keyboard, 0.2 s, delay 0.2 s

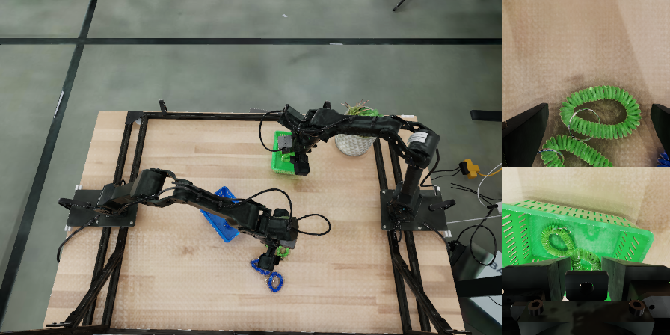R 140 965 488, -24 97 6, 4 7 -100, 31. L 101 1008 189, 46 88 -16, -32 0 -95, 71. Camera 1030, 0 91 42, 100 0 0

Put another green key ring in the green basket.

R> a1 f11 x31 L> f4
